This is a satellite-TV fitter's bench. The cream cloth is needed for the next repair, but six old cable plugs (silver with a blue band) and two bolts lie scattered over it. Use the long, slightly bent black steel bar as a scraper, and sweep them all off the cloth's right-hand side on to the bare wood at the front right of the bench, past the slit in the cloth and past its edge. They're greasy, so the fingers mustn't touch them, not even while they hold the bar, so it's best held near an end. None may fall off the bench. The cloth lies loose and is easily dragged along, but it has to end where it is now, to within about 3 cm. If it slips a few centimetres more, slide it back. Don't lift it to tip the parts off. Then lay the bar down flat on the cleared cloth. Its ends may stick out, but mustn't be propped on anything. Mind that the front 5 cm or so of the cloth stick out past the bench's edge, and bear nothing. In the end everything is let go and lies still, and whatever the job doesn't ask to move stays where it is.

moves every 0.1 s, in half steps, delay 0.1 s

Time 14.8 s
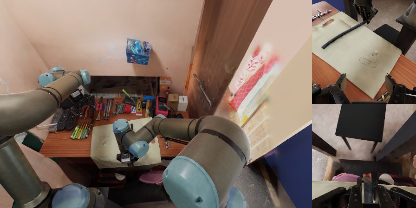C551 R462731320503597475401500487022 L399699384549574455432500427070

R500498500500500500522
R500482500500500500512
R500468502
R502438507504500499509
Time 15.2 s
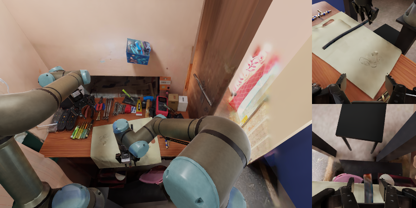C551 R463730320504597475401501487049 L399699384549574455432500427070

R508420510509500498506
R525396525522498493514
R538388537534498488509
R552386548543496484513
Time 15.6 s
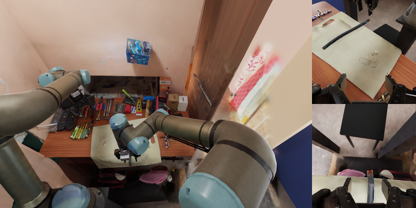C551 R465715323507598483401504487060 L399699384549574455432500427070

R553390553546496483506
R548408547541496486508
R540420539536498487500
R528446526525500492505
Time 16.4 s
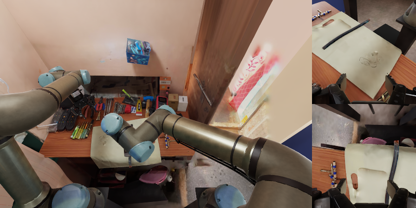C551 R478690335520596520403522490074 L399699384549574455432500427070

hold
hold
hold
hold
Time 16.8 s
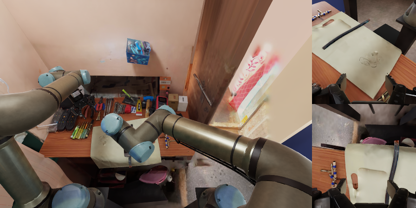C551 R478690335520596520403522490074 L399699384549574455432500427070

hold
hold
hold
hold
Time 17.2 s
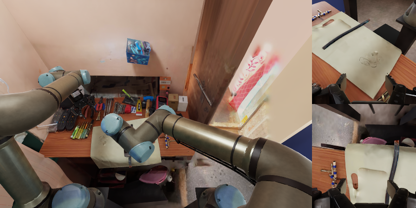C551 R478690335520596520403522490074 L399699384549574455432500427070

hold
hold
hold
hold
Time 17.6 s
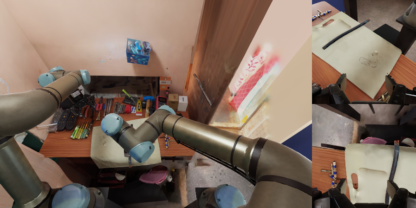C551 R478690335520596521403522490074 L399699384549574455432500427070

done
